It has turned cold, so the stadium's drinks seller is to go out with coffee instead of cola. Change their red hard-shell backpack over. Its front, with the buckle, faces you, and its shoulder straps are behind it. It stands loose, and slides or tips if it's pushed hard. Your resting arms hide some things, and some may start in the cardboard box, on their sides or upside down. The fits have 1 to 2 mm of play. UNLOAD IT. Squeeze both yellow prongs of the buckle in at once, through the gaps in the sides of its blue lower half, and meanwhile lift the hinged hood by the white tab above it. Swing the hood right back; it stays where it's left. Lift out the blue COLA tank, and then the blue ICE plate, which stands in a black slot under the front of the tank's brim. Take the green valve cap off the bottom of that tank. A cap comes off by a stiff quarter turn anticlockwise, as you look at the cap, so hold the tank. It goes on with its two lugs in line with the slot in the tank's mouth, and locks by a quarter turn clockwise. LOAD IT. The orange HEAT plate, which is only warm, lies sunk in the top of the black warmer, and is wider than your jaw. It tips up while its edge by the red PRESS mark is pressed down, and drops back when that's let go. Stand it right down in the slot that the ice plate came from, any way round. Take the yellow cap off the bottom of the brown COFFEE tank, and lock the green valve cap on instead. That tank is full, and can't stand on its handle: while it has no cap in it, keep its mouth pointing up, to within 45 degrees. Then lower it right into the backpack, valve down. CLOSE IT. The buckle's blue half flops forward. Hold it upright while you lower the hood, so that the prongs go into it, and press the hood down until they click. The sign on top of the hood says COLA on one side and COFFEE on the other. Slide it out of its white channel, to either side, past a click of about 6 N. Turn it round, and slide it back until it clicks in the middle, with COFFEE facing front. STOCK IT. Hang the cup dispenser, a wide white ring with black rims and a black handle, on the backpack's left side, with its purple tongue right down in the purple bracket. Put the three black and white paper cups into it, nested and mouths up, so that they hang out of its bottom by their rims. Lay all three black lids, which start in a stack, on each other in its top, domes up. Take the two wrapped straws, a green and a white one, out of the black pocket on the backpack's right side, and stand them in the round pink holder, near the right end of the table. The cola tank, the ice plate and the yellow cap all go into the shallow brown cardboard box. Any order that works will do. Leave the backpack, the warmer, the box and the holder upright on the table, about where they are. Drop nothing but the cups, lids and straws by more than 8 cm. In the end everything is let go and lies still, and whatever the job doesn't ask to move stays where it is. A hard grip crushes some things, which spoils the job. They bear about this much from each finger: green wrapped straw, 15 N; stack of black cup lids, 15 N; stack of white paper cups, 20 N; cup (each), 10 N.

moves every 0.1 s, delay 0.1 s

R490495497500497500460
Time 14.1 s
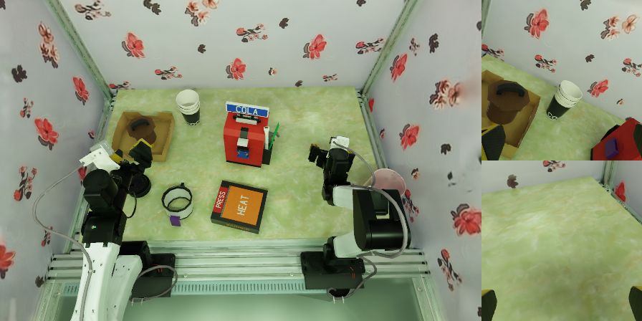C560 R578720388520539590597507476093 L418669358502511599585447504093

R480491493501493501460
R469484490502489501460
R461477488504487501473
R461477489503487501483
R462480486502487501495
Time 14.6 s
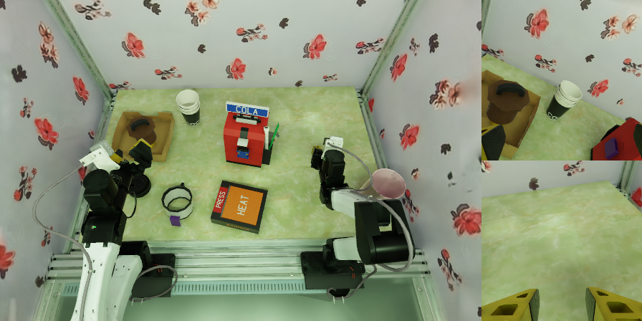C560 R567715385508536593599508488028 L418669358502511599585447504093

R463483484501487501500
R465484483501487501500
R464483482501487501500
R464483482501487501500
R465483483501487502500
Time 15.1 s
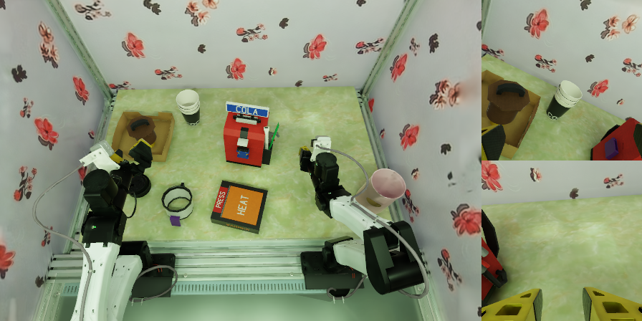C560 R552707380491533594599509506028 L418669358502511599585447504093

R460477486503487502500
R454470489504486503500
R447460492505484503500
R447450496506485504500
R466458498505491504500
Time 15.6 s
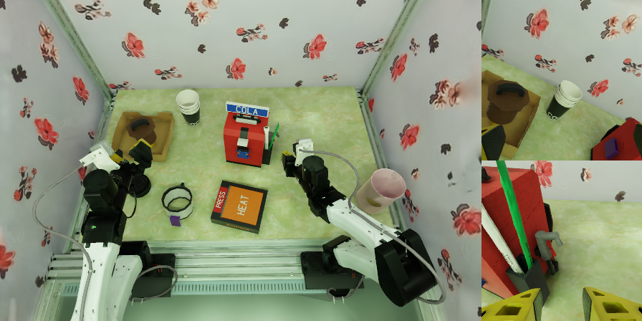C560 R531698374469530590595510530028 L418669358502511599585447504093

R484472499503496503500
R498488500
R500490500
R499486501502500502500
R499485501503500502500
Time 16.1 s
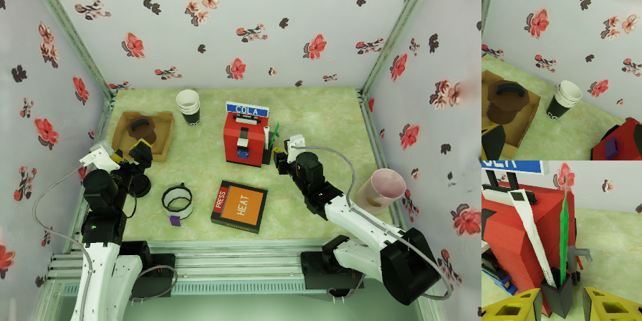C560 R529697374466531589594510532028 L418669358502511599585447504093

R499485502503500503500
R500487501503500503500
R500491501
R500495500
R500497501
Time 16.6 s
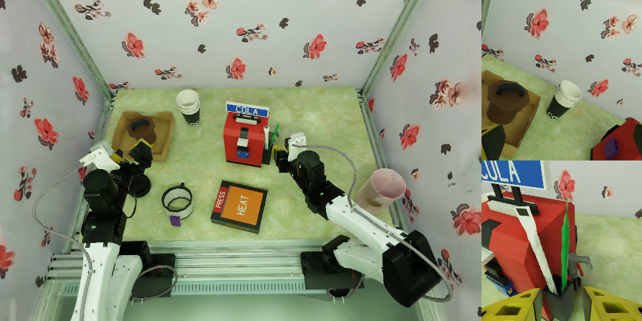C560 R529693374466528590594511532028 L418669358502511599585447504093

hold
hold
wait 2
R499501509500501502500
R498503517499502504500
R495505524499502504500
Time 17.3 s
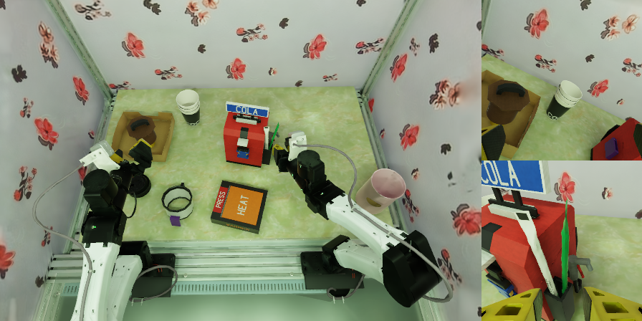C560 R529694377467529590594513531028 L418669358502511599585447504093

R493506525499501504500
R492503522501500503500
R493499519503500503500
R493499516503499503500
R494499514503499502500
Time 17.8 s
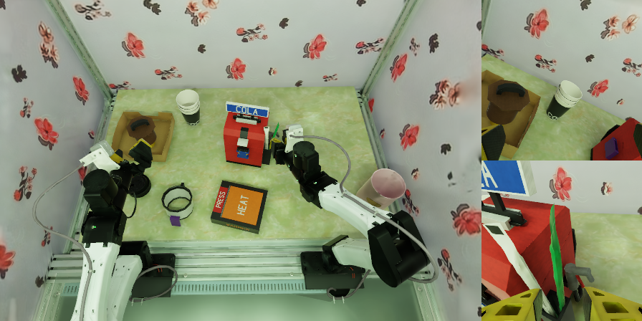C560 R527696383467530589594515530028 L418669358502511599585447504093

R494500513
R494500513
R494502513
R495502512
R496502508
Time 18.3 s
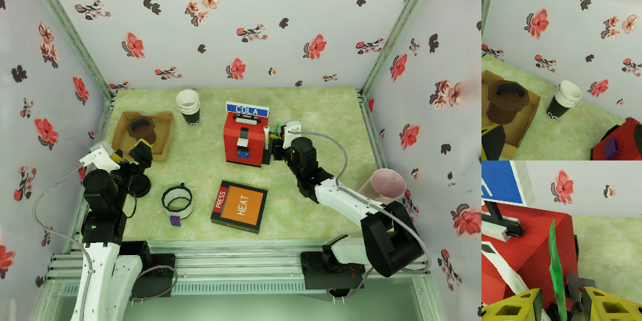C560 R525696387466529589594516530028 L418669358502511599585447504093

R497501506
R498501505
R498502504
R498502504
R498503504
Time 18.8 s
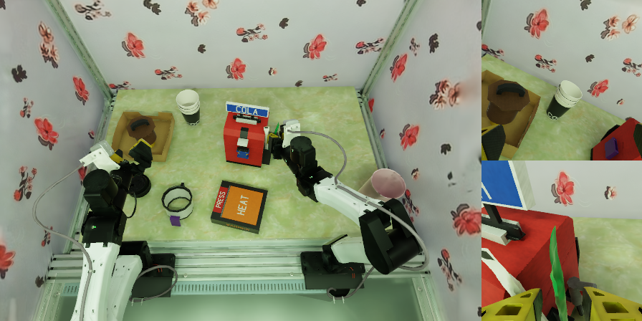C560 R525696387466528590594516530028 L418669358502511599585447504093

R499502503
R499501502
hold
hold
hold
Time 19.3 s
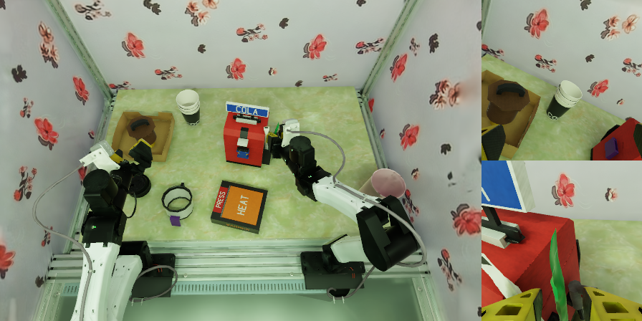C560 R525696388466527590594517530028 L418669358502511599585447504093

hold
R501502500
hold
hold
R500502499
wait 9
R500502499499500500480
R500501499499500500480
R500501499499500500491
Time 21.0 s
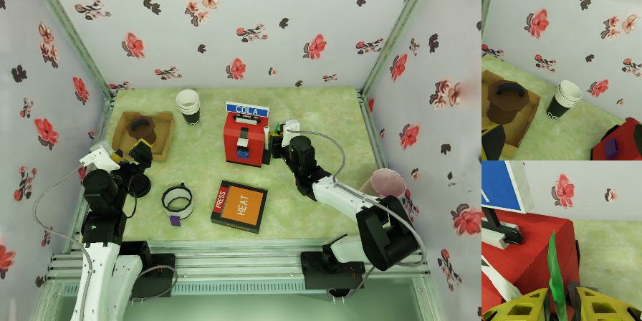C560 R525696388466527590594517530006 L418670358502511599585447504093

hold
hold
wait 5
R501492500
R502482500
R503465499
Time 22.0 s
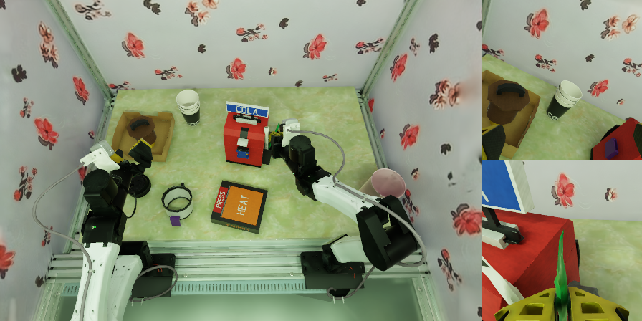C560 R525695388466530589594516530006 L418670358502511599585447504093

R505448498
R506436499
R507436498
R511441497500503500500
R514444495499506499500
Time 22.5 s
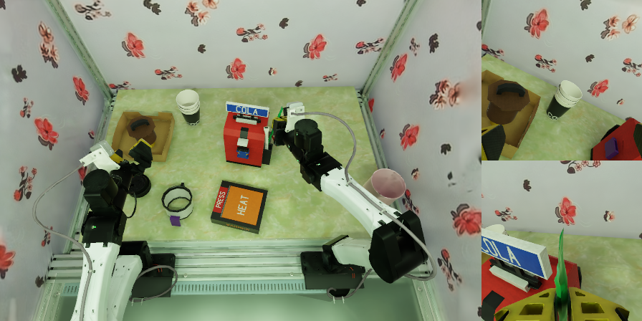C560 R525671389466526590594517530006 L418670358502511599585447504093

R530453493498513499500
R546462491497521498500
R558478489496525497500
R561487489495527497500
R552494491496524498500
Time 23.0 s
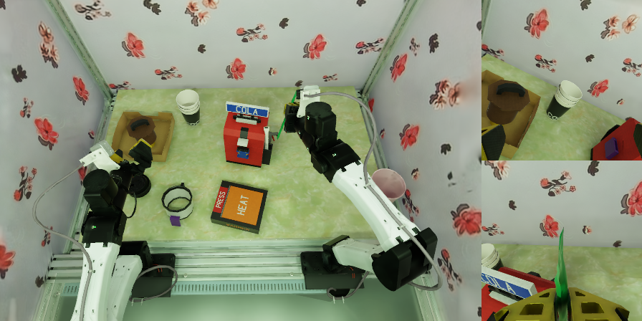C560 R537659387482530594598514514006 L418670358502511599585447504093

R550495490496523499500
R552493488497524499500
R549490488498522499500
R550488484499523499500
R551489482499524499500
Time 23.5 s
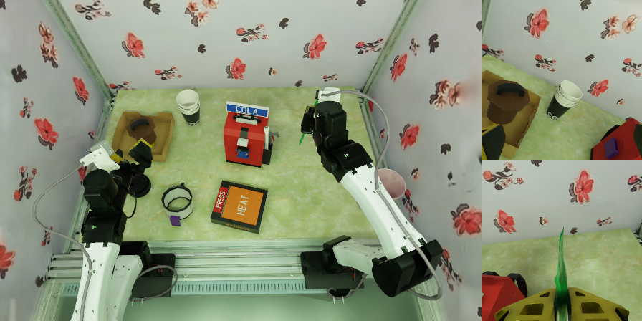C560 R552660384505537593599510491006 L418670358502511599585447504093

R546491483499522499500
R548490481499523500500
R549490480499525500500
R544490481500522500500
R545490479500523500500
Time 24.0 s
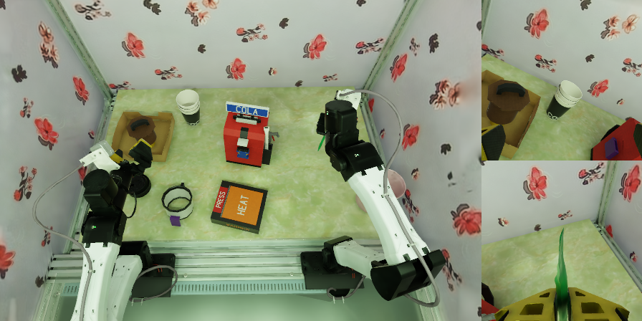C560 R568659379529542586594506465006 L418670358502511599585447504093

R548490476499525499500
R542490478500522499500
R543490477500524499500
R545492475500525499500
R541492478500522499500
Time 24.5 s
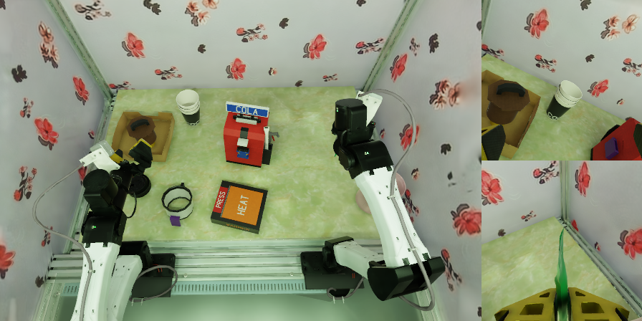C560 R581658373547544577584504446006 L418670358502511599585447504093

R542492477500523499500
R543494475500524499500
R538494478500522498500
R539496476500523498500
R541497475500524497500
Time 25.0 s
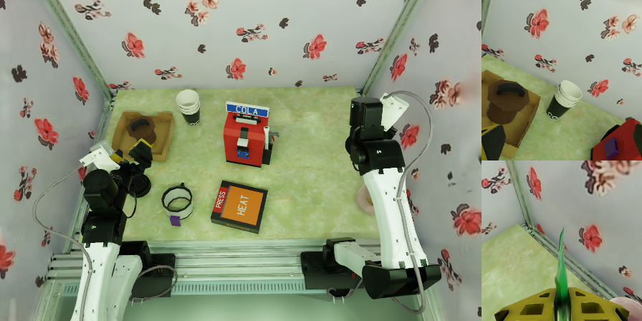C560 R594656366563545564570504429006 L418670358502511599585447504093

R538497476500522497500
R538497474500523497500
R538497472500524496500
R535496474500522496500
R536503473500522496500
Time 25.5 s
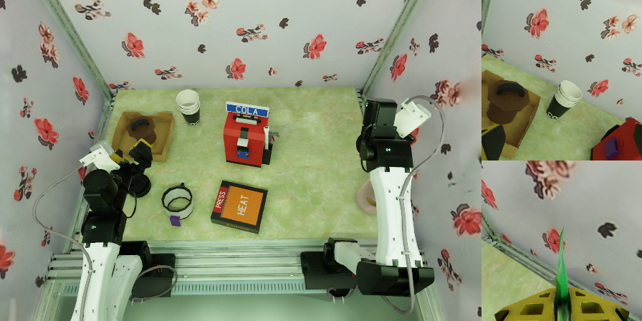C560 R609656357578544544549502413006 L418670358502511599585447504093

R536509472500522496500
R534512474499521496500
R526524482499516497500
R520530491500512498500
R518537495501510498500
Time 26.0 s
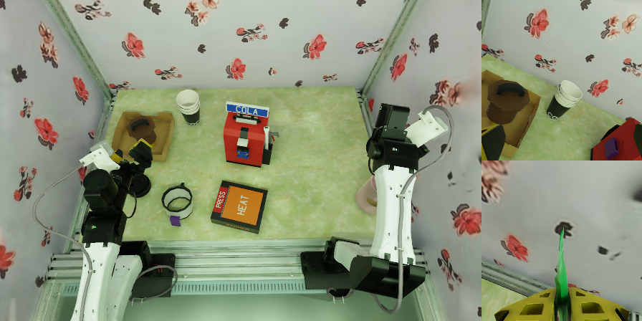C560 R619666350584547527533495406006 L418670358502511599585447504093

R516536498503508499500
R513535500504506500500
R511532503505504501500
R510534505505503502500
R510536505505502502500
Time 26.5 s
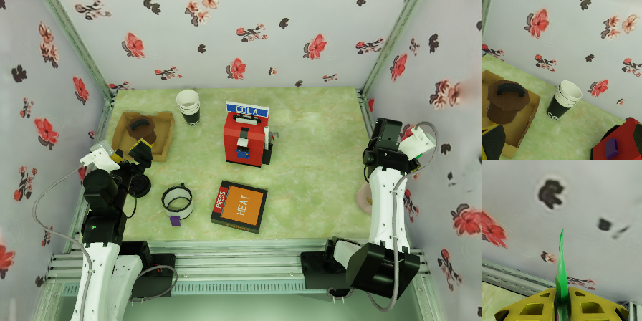C560 R622682350584550521529492405006 L418670358502511599585447504093

R510536506504502503500
R508526506504502502500
R507521507504502501500
R507521506503502501500
R507523504
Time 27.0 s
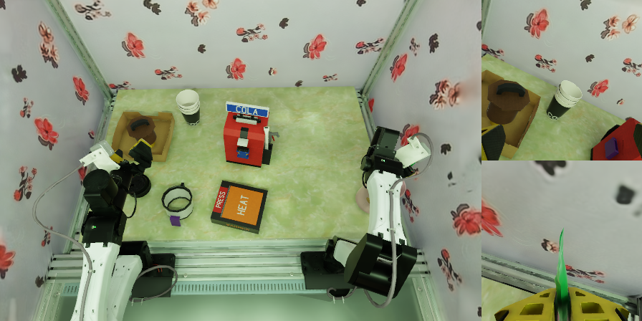C560 R624693351581554522529494404006 L418670358502511599585447504093

R507521503501502501500
R506517503
R506514502
R506514502501502500500
R506514501
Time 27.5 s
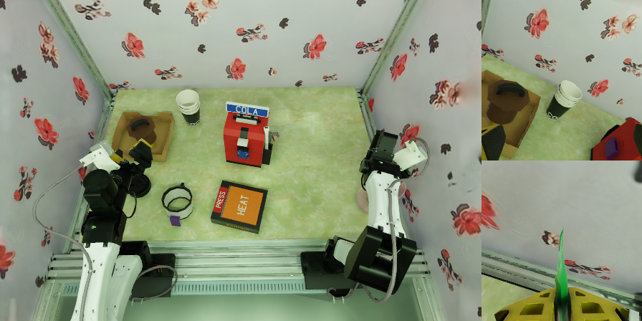C560 R625698351580556522529495404006 L418670358502511599585447504093

R506514501
R505514500
R505511500
R504508500
R504505499
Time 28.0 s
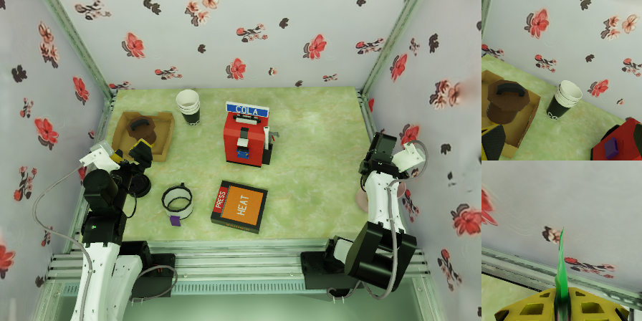C560 R625701352580556522529496404006 L418670358502511599585447504093

R504505499
R504506498
R504506498
R503505498
R502502499
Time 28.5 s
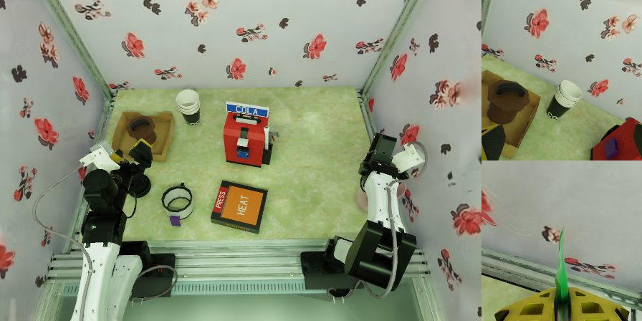C560 R625702352580556521528496404006 L418670358502511599585447504093

R502499499
R502499498
R501499498
R501500498
R501499498
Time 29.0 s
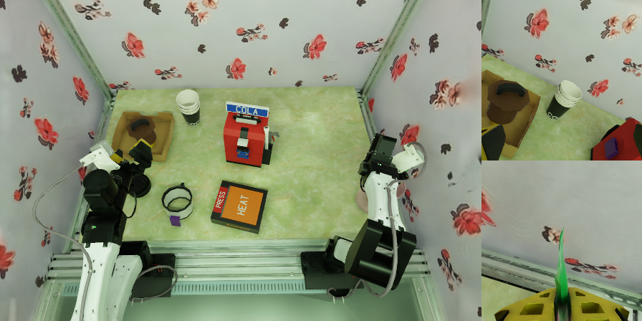C560 R626702352580556521528496404006 L418670358502511599585447504093

hold
hold
hold
hold
hold
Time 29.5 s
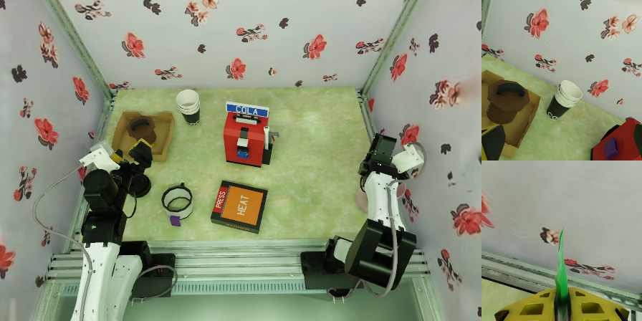C560 R626702352581555521527496404006 L418670358502511599585447504093

R500501500499500501524
R500500500499500501524
R500500500499500501514
hold
hold
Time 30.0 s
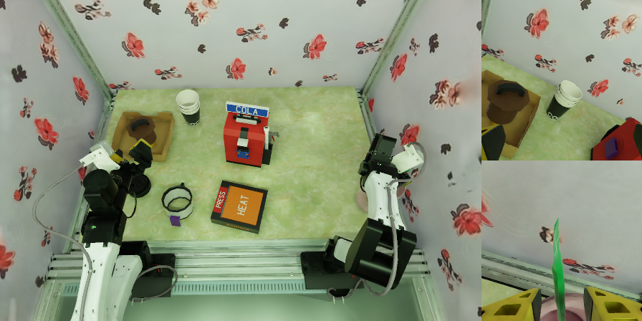C560 R626703351581555520527495404030 L418670358502511599585447504093

hold
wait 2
R499498501
R500498501
hold
hold
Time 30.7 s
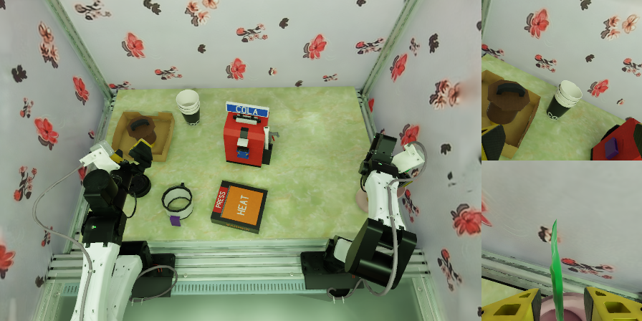C560 R626702351581556519527494404030 L418670358502511599585447504093

hold
R495493500
R491485499
R484469497
R479456494
R474446494502497499500
R472443492502494498500
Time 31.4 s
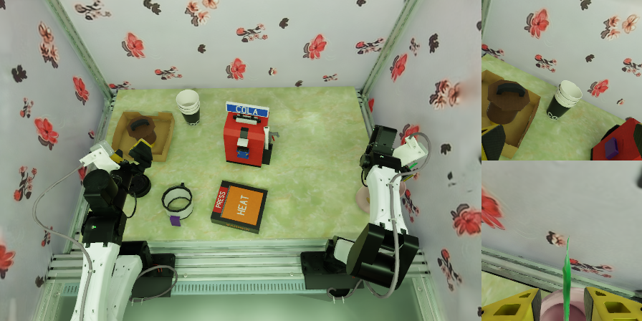C560 R621690354579556523530497405030 L418670358502511599585447504093

R467464493501488498500
R462484496501482498500
R460500499500478498500
R459508504500476498500
R458512510500474498500
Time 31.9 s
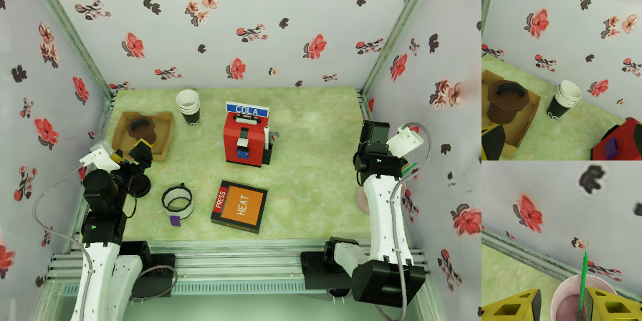C560 R606679354573552544552500415030 L418670358502511599585447504093

R457510515502472498500
R457506518505472498500
R457503519507471498500
R455501520508471498500
R454501521508471499500
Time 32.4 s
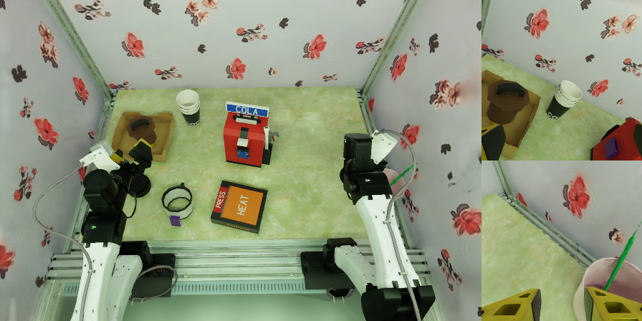C560 R590683358555550567577500436030 L418670358502511599585447504093

R453500521508470499500
R453500521509470499500
R451499520509469499500
R450498520510469499500
R449496521510469499500
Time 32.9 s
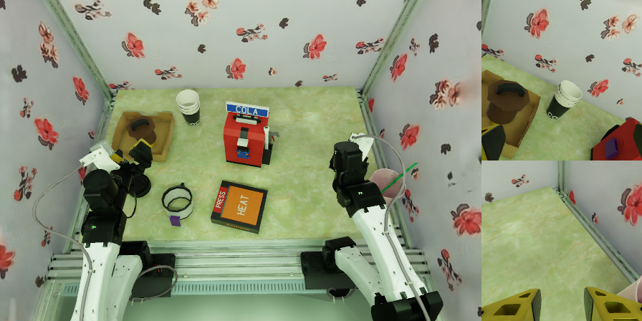C560 R577685362533547582592501462030 L418670358502511599585447504093

R448495520511469499500
R447494519511468500500
R446494518511467500500
R446493517511467500500
R444494517512467500500
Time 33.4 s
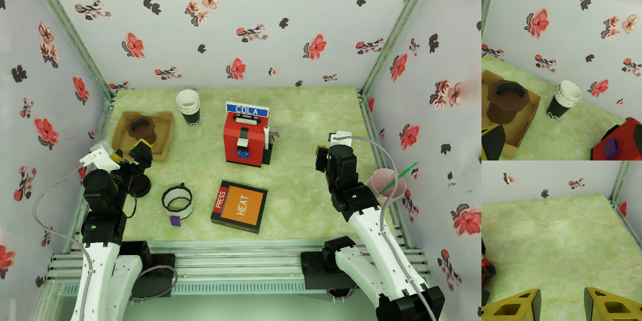C560 R560686368502542591600503497030 L418670358502511599585447504093

R442494517512466500500
R442494516512466500500
R442493515512466500500
R441492512512465500500
R455489506512473501500
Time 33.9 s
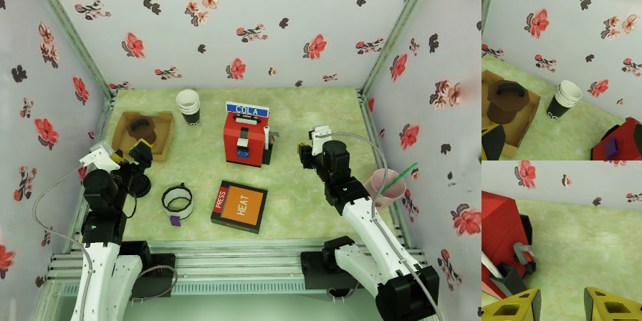C560 R545689374473540587596502529030 L418670358502511599585447504093

R457487505512474502500
R459487504512476502500
R460490505511476501500
R468488502511481501500
R471483501512483502500
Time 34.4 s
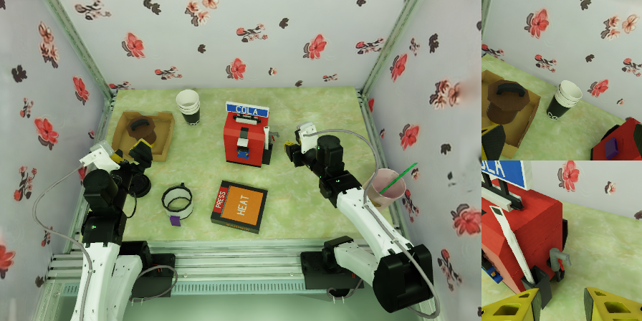C560 R536691377457539581589501546030 L418670358502511599585447504093

R472481501512484502500
R473483501511484502500
R474483501511485502500
R476479501512486503500
R476477501512486503500
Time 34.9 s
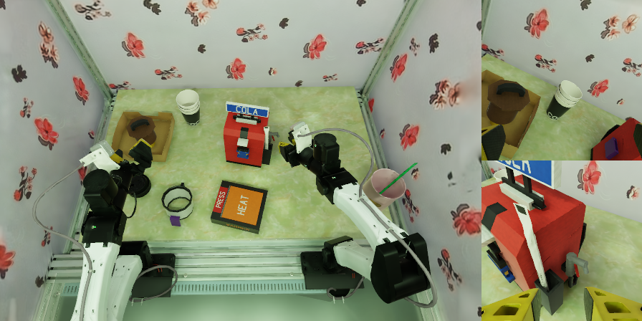C560 R531693378448537577583501556030 L418670358502511599585447504093

R476477501512486503500
R478477501511487502500
R481478500511489502500
R484479499510491502500
R486480498510492503500
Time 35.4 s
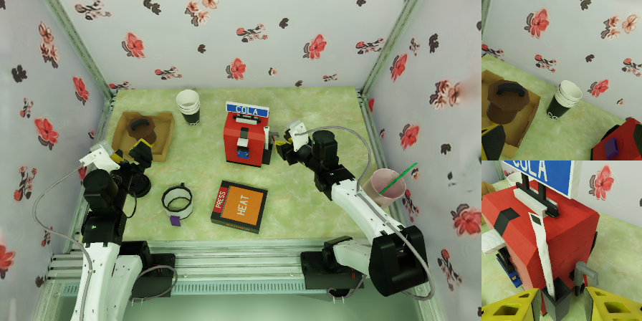C560 R528692378443536574579500561030 L418670358502511599585447504093

R487481498510493503500
R487481499509493503500
R489484499508494502500
R493488500506496502500
R496492500504498501500
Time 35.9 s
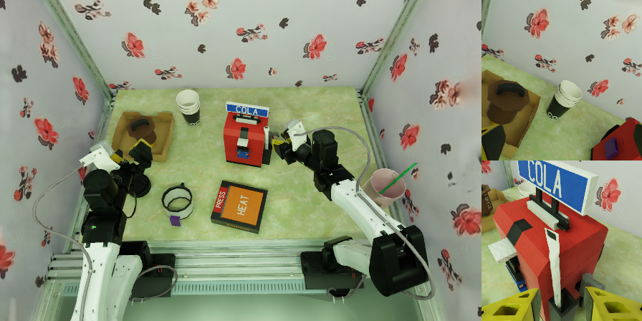C560 R525688378438529573576497565030 L418670358502511599585447504093

R499496501
hold
hold
hold
hold
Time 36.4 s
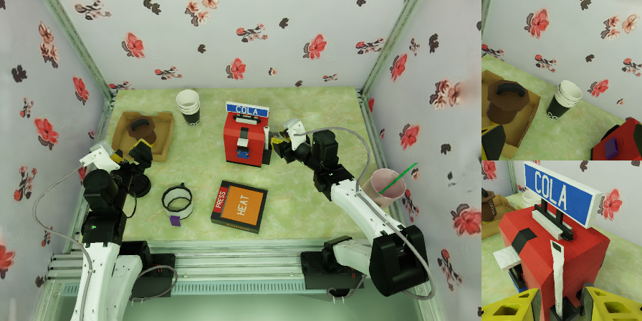C560 R525687378437528573575497566030 L418670358502511599585447504093

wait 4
R495503504
R489504508501501499500
R485504513
R486501515503502499500
R491497516504503499500
R494494515504503500500
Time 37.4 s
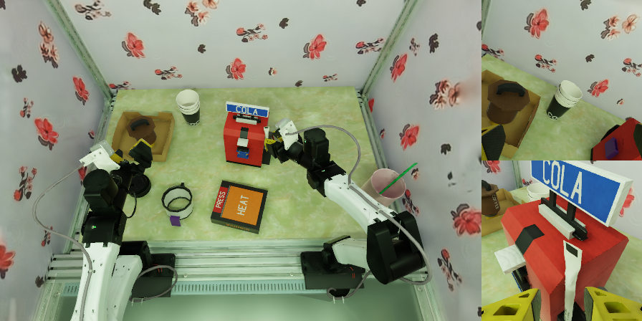C560 R519691381436531570573497568030 L418670358502511599585447504093

R496494513504503500500
R497495512503503500500
R496497510503503500500
R496497510502503500500
R496498510502503500500
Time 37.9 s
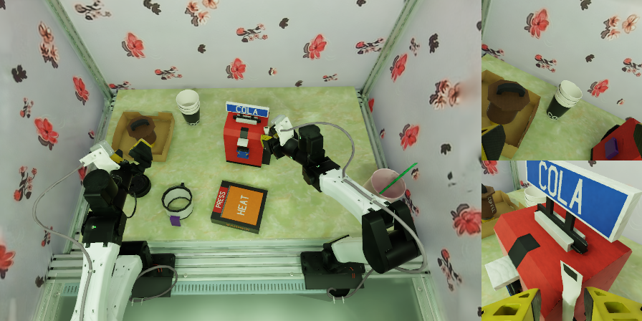C560 R516691385436530571573496568030 L418670358502511599585447504093

R498497509502503501500
R500496506502503501500
R502496504502503501500
R502496504502503500500
R502496504502503500500
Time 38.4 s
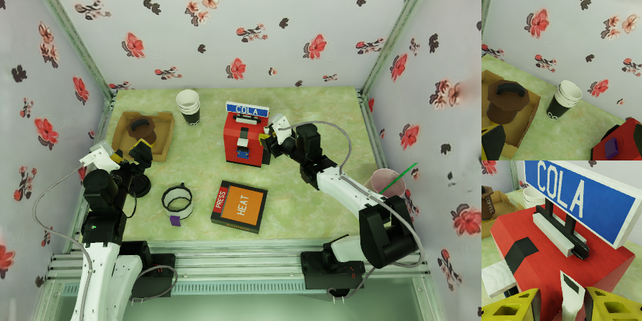C560 R515691386436530571573495568030 L418670358502511599585447504093

R502496503502503500500
R501497503
R501497502
R501499501
hold
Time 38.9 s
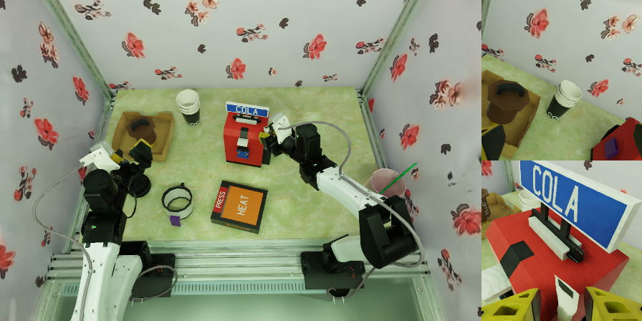C560 R516690387438528573575494566030 L418670358502511599585447504093

hold
hold
hold
R499500499499499501477
R499500499499499501477
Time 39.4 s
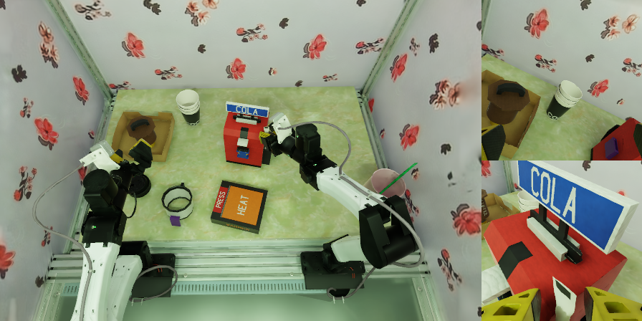C560 R516690387438528573575494566018 L418670358502511599585447504093

R499500499499499501490
hold
hold
hold
hold
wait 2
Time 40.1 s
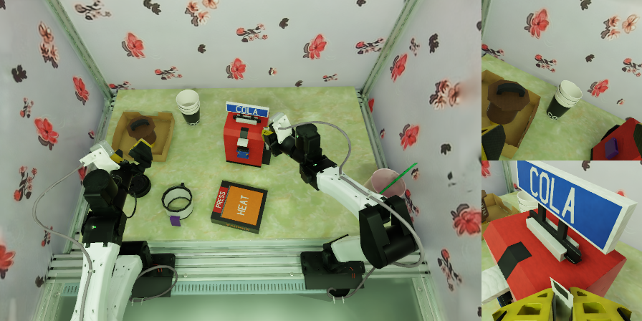C560 R516690387438528574575494565008 L418670358502511599585447504093

hold
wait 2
R499491500
R498482500
R497465499
R496450499
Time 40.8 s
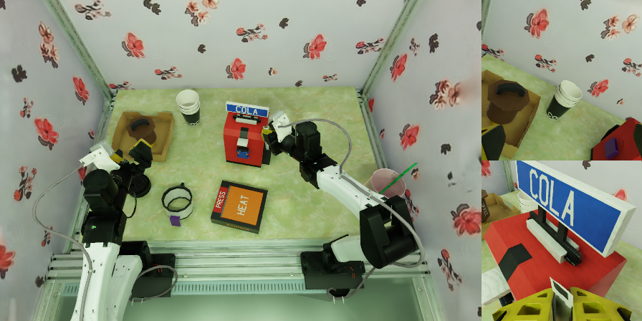C560 R516688387438530573575495566008 L418670358502511599585447504093

R497441497
R497437494
R498437490502500499500
R500444488499501498500
R517463487496508497500
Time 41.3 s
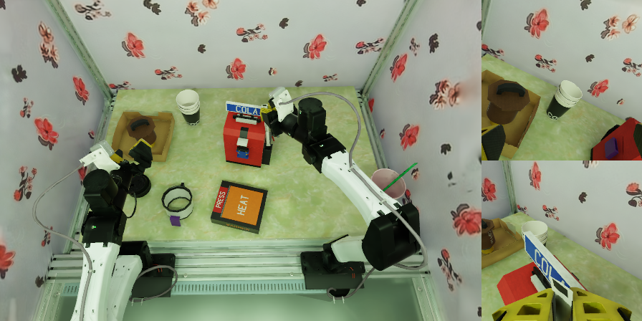C560 R513661390436524574575494566008 L418670358502511599585447504093

R533481487494514496500
R541498488492517496500
R548503490492520497500
R555502492493523497500
R555501492495523498500
